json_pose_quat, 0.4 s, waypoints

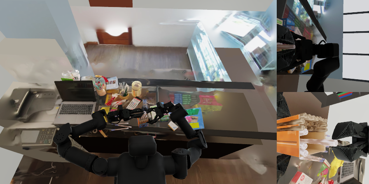R 386 -56 85, -18 83 -52, 98 20 -2, 72. L 395 -36 192, 21 -97 -13, -98 -22 2, 10. Camera -115 34 1206, 57 -3 -82, -3 -100 2
{"right": {"position": [0.386, -0.056, 0.085], "rotation": [0.385, -0.557, -0.671, -0.302], "gripper": 0.072}, "left": {"position": [0.395, -0.036, 0.192], "rotation": [0.418, 0.591, -0.466, 0.509], "gripper": 0.010}}

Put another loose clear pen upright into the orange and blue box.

{"right": {"gripper": 0.064}, "left": {"position": [0.394, -0.037, 0.166], "rotation": [0.418, 0.593, -0.465, 0.507], "gripper": 0.006}}
